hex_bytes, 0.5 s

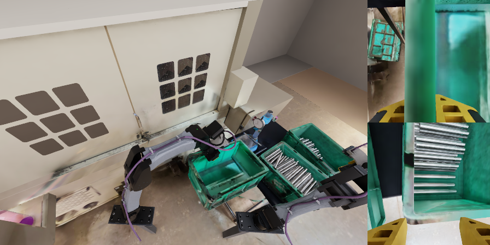R 787 658 306, 7 84 53, 89 -29 35, 46. L 157 666 368, 44 89 11, 41 -9 -91, 8. Camera 858, 1 75 66, 100 -1 0

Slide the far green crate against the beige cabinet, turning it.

84469CBACA9B7DC99DA63800800800800800800FFF
